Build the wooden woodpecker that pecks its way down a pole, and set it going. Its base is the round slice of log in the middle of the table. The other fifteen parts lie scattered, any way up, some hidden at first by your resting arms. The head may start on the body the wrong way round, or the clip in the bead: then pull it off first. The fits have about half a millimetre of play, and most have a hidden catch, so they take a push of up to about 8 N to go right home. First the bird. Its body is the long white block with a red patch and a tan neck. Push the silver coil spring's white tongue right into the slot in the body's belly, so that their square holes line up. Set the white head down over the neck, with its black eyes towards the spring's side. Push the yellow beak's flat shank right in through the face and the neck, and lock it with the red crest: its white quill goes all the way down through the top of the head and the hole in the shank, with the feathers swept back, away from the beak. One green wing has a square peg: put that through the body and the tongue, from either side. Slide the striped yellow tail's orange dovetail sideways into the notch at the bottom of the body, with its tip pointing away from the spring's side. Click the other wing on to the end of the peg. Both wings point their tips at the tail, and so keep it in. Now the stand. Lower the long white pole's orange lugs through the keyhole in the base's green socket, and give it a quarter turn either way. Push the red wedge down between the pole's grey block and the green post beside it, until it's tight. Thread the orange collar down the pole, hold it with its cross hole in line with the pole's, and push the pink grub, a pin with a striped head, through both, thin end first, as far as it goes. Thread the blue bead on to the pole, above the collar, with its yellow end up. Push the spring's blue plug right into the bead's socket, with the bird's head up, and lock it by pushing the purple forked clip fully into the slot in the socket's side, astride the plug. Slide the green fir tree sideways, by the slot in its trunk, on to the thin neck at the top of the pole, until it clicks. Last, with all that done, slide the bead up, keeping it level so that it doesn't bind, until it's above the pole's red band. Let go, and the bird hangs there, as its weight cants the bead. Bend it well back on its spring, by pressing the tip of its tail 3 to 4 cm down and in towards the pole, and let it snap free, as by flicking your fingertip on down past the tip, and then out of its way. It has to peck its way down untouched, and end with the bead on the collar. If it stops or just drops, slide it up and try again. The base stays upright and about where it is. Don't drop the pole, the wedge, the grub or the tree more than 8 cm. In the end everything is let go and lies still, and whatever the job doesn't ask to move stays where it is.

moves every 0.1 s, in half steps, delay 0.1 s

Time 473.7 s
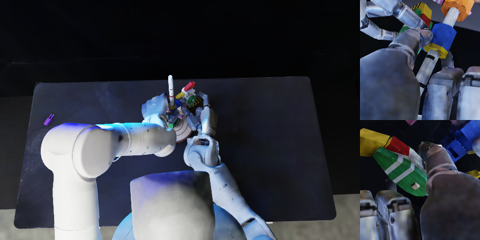C569 R508773373443526578419498442053e559764251 L492764364536587533437497577024e447663294

R514496478
R510500487
R509498489
R511496485e497504477
R512498483e496504474
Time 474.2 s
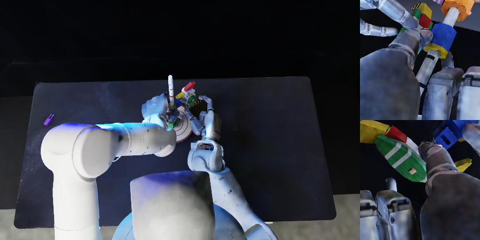C569 R512771369443527578419498442053e563765246 L492764364536587533437497577024e447663294

R507496485
R508496488
R506500492
L498506499500492500490
L500510500500488500490
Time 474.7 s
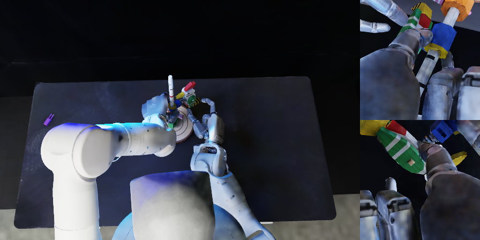C569 R514770366443527578419498442053e563766242 L492764364536587534436497577024e447664295

Re487502494 L501512498500488500490
Re487502494 L501510498500490500490
L500510500500492500490
L500510500500492500490e524502500
L500508500500492500490e525500498
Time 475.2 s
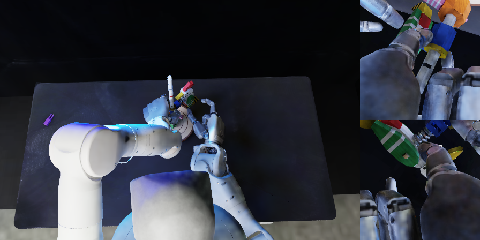C569 R514771365443527578419498441053e562766241 L492767364532587537429497570024e450666296

L501506498500494500490
L500508500500494500490
L500508500500492500490
L501506498500492500490
L500506500500494500490
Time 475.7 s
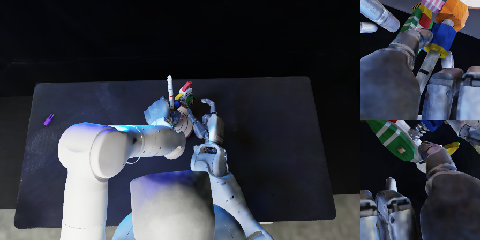C569 R514770365443527578419498442053e562766241 L492769364530587539424497565024e455667296

L500508500500494500490e523502497
L500508500500492500490e526502496
L500508500499494502490
L500508500499494502490
L501504498
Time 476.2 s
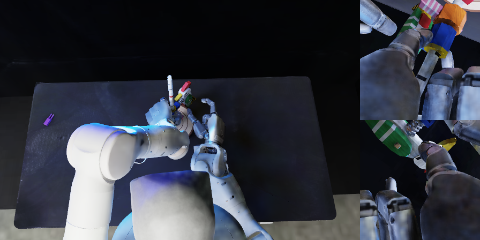C569 R514770365443527578419498442053e562766241 L492771364527587541420497560024e459668295

L501502498e512498497
hold
hold
hold
hold
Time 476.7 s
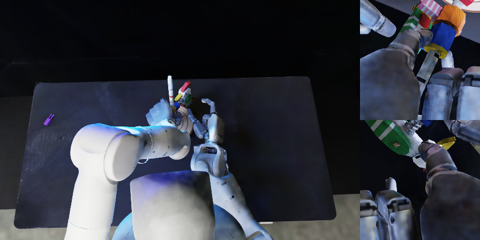C569 R514770365443527578419498441053e562766241 L492771364526587541419497559024e460668295

L500500500500498500522
L500500500500498500522
L500500500500500500515
hold
hold
hold
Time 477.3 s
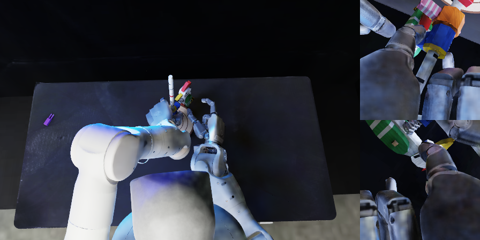C569 R514770365443527578419498441053e562766241 L492771363526587541419497559039e460668295

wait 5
L493492497
L486482492
L484478491501498498500
L484478491
L486478492
L486478492
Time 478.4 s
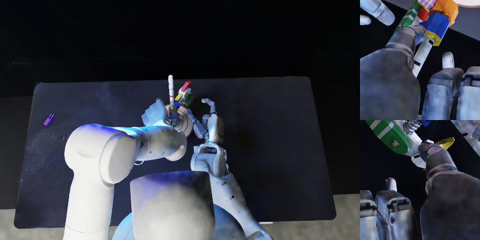C569 R514770365443527578419498441053e562766241 L488766361526587541419497558039e459663293

L486478492499498497500
L490486493
L484496497500498500519
L476500500500498500519
L473500501500498500509
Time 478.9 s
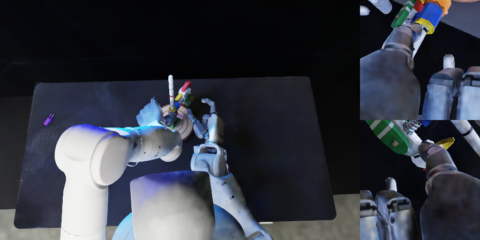C569 R514770365443527578419498441053e562766241 L484763360527587541418498557052e456659291

L473500501
L472500503
L471500502498498499500
L471500500
L473500501
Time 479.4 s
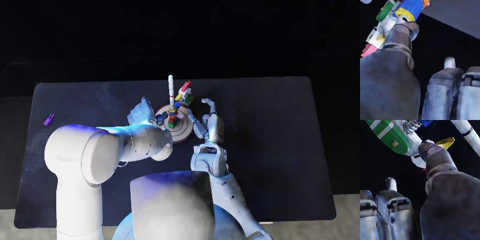C569 R514770365443527578419498441053e562766241 L477763360526587541417499555057e451658291

L473500501
L473502501
L473504501498498499500
L473504501
L473502501
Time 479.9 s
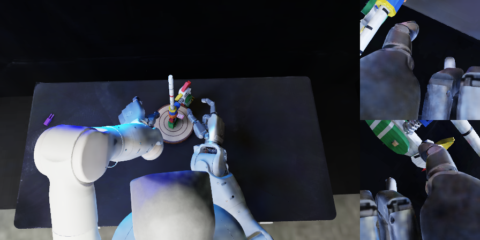C569 R514770365443527578419498441053e562766241 L469764360526588541416499555057e446657291

L473502501
L473502501
L472504503500498500500
L484502501
L485502500
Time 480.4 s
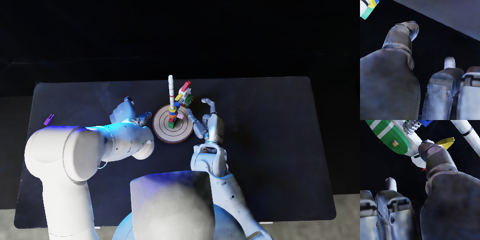C569 R514770365443527578419498441053e562766241 L462764360525588541416499554057e442657291

L478504501
L472504503497500501500
L472504503
L472504503
L473504501500498500500
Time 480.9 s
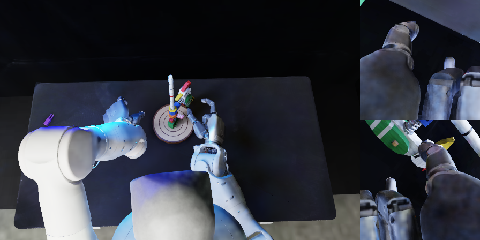C569 R514770365443527578419498441053e562766241 L456765361525588540416499554058e439657291

L473504501
L475504502
L475504502
L473506501498500499500
L472506503
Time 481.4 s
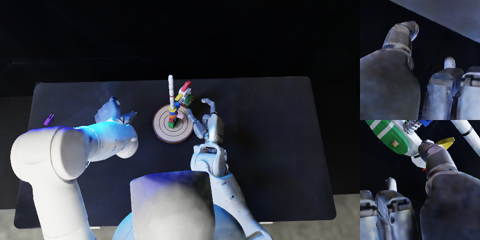C569 R514770365443527578419498441053e562766241 L448766361525588540415500553058e435658290

L472504503499498502500e500500500
L473504501e504500500
L475504502
L472506503
L472506503
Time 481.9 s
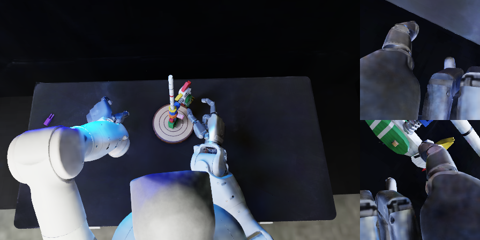C569 R514770365443527578419498441053e562766241 L441767362523589540414499552058e433658290

L473504501498500499500
L475506502
L474506504497498501500e505502503
L473506501e508500502
L475504502
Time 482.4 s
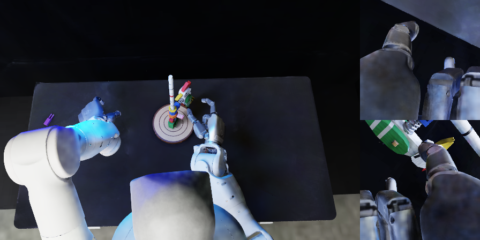C569 R514770365443527578419498441053e562766241 L434769363523589539414500551058e431659290

L472506503
L472506503
L473506501
L487502500e510500502
L487504500e514500504
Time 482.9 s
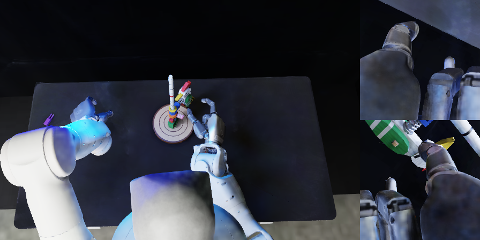C569 R514770365443527578419498441053e562766241 L427770363523589539414500551058e429660290

L479504503499500502500
L473506501
L473506501497498501500
L472506503
L472506503
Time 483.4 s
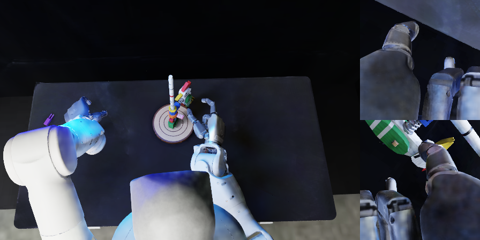C569 R514770365443527578419498441053e562766241 L420771364522590538413500550058e429661291

L473508501
L475508502
L475506502497500501500
L473506501e503506503
L473506501
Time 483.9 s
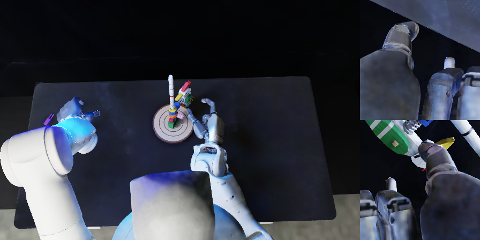C569 R514770365443527578419498441053e562766241 L413773365521591537413500550058e427663291

L475506502
L472508503498498499500
L472508503
L473506501
L475506502499500502500
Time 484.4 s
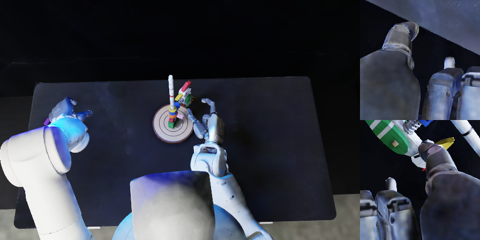C569 R514770365443527578419498441053e562766241 L406775365521591536413500549058e425666292

L475508502
L475508502497498501500
L473508501
L473508501
L473508501
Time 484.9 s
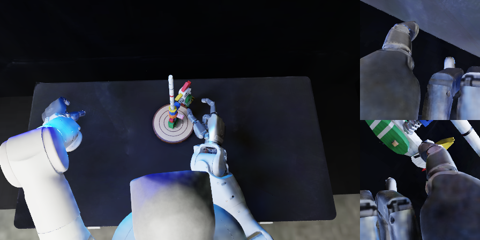C569 R514770365443527578419498441053e562766241 L399777366519592535412500548058e423668292

L474508504497500501500
L474508504
L473508501
L485504500
L485504500497500501500
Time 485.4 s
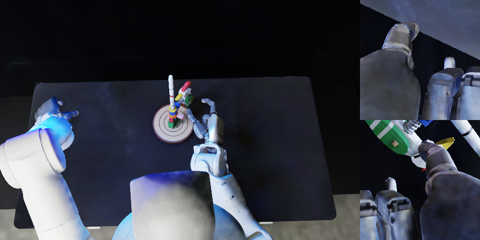C569 R514770365443527578419498441053e562766241 L392778367519592534412500548058e420671293

L478508501
L473510501497498501500
L475508502
L475508502
L475510502497500501500
